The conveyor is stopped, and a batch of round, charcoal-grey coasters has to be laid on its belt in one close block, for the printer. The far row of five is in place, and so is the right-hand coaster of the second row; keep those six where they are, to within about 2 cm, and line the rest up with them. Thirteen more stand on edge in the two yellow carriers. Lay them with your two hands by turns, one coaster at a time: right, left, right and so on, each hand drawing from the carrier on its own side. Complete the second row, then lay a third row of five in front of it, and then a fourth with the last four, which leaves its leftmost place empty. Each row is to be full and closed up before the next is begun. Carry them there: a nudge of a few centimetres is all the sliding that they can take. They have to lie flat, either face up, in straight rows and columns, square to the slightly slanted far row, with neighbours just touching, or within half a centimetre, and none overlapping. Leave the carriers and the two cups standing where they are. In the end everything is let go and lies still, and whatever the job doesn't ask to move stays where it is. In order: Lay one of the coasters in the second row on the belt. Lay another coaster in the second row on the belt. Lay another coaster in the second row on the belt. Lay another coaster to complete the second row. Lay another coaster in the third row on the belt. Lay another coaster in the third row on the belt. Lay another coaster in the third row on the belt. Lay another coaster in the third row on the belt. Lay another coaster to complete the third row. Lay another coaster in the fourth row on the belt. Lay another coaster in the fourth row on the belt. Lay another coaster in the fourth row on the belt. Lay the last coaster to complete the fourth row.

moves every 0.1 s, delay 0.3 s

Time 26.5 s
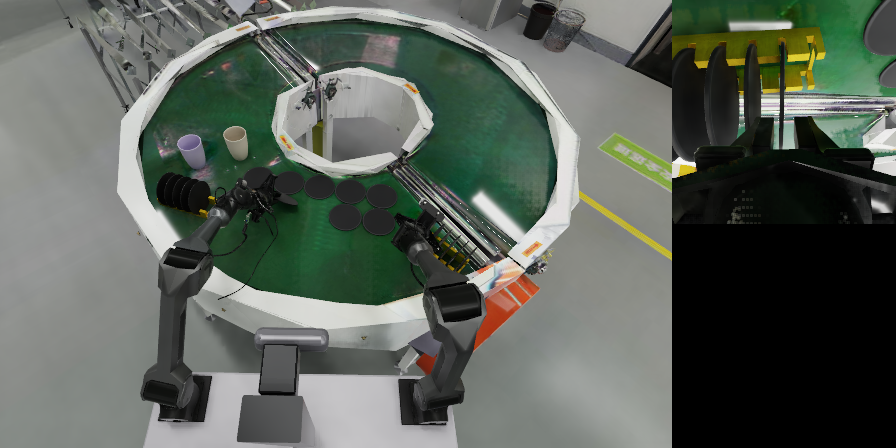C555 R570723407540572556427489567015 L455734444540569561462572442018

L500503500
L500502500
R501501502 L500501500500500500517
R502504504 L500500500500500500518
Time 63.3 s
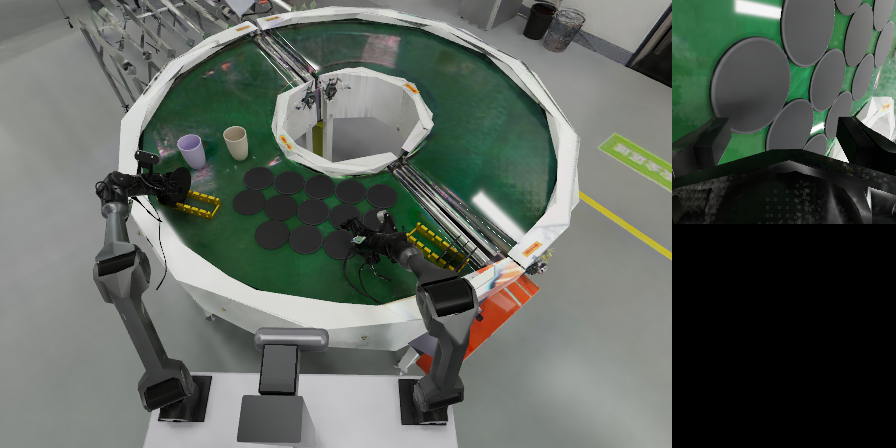C555 R518726402453570554447429547081 L379714440523569568404506526004

R554487478498505477482 L570509479483469451497
R567493480499509473475 L567514471479465451497
R575497481500512470482 L563518466477464452497
R581499485501514468474 L552524466478467459497
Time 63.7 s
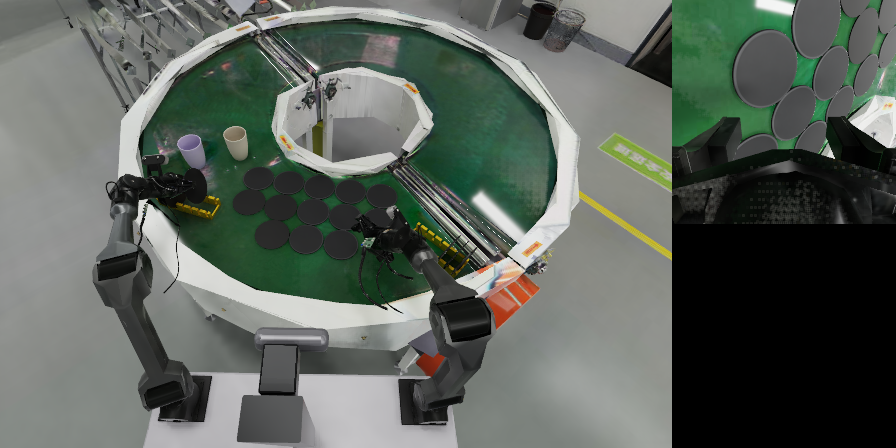C555 R528717394464578551437439548058 L396716435533568566410543500004

R584500489503515468482 L543531467479471465497
R580500494504515469483 L530532475484479476497
R574500497504513470490 L521532482488486484497
R564502503504510473495 L513525490494493492497
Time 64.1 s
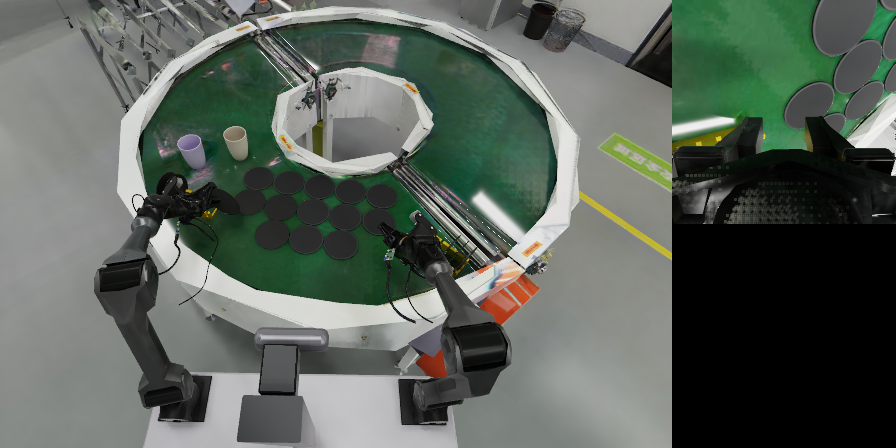C555 R555716386503585552428465560022 L416723423539566564451574453004

R556504506503508475500 L509521494497498496497
R544508509502504480500 L507516496
R536512511501502484500 L506513495497502499497
R525514511500500488500 L506513494497503499497
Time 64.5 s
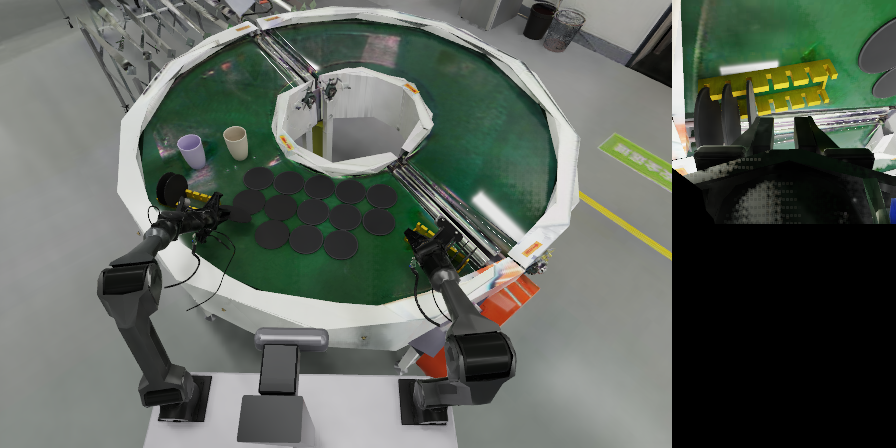C555 R573715385530579553430480569015 L419728421537566565464575444004

R516514512500498492500 L506514494496503498497
R510512511499496494500 L506514494496503499497
R507511510499496495500 L506513494496503499497
R505508508499496496500 L506511494497503498497
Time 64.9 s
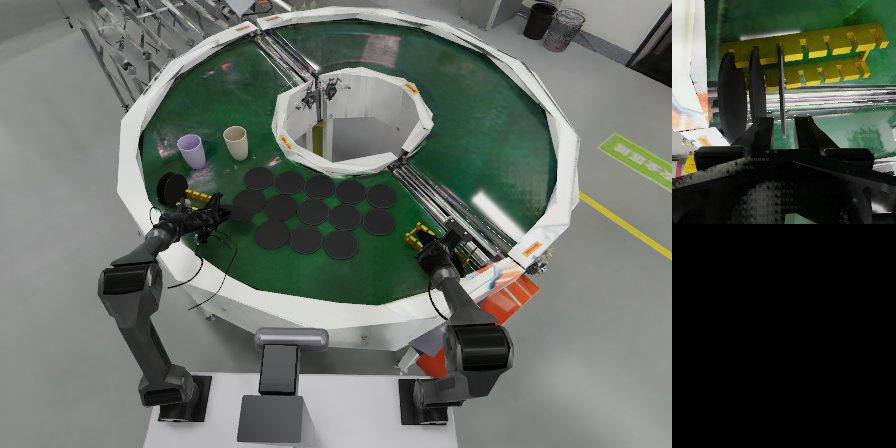C555 R582717387541575552432487572015 L419728421537566566464575445004

R504507506499496496500 L505507495498503499497
R504506505499496496500 L504504497
R504505505499496496500 L502501499
R504506505498496495500
